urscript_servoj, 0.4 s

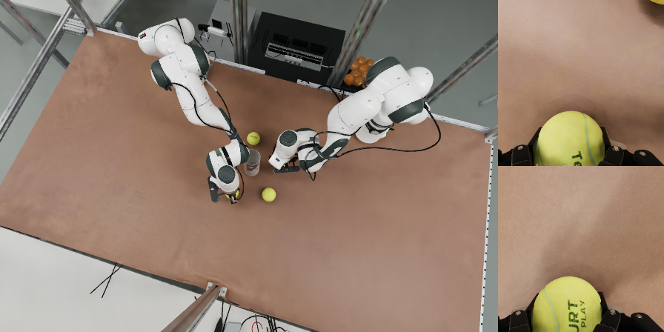R joints 40 48 1 -87 -1 136 101, 533 -63 19, 0 0 -100, -85 -52 0, 62. L joints -31 24 -19 -135 19 154 -88, 305 137 23, -2 3 -100, 38 -92 -4, 62. Camera 779 107 1433, -28 -9 -96, -30 95 0
servoj([0.7012, 0.8337, 0.0175, -1.5243, -0.0178, 2.3728, 1.7609]) # right
rq_move(76) # right
servoj([-0.5433, 0.4262, -0.3332, -2.3487, 0.3403, 2.6823, -1.5435]) # left
rq_move(76) # left

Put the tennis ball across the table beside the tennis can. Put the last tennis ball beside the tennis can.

servoj([0.7009, 0.8344, 0.0171, -1.5262, -0.0185, 2.3785, 1.7609]) # right
rq_move(1) # right
servoj([-0.5458, 0.4348, -0.3301, -2.3413, 0.3428, 2.6844, -1.5451]) # left
rq_move(0) # left
